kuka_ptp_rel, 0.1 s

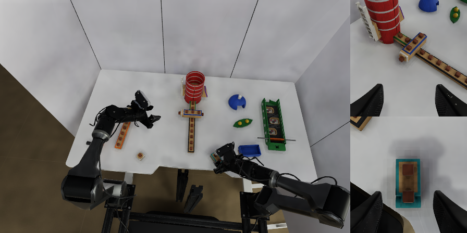R joints 56 63 -23 -27 29 43, 163 -146 57, 42 27 -87, 56 -83 1, 54. L joints -2 69 -54 -48 51 72, 303 169 213, 47 -61 -63, -79 -62 1, 55. Camera -149 49 993, 49 3 -87, 7 -100 1

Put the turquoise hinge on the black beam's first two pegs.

R: PTP_REL {A1 -0.55, A2 2.51, A3 0.21, A4 -2.55, A5 -2.31, A6 2.43}
R: GRIP(55.8)
L: GRIP(55.2)
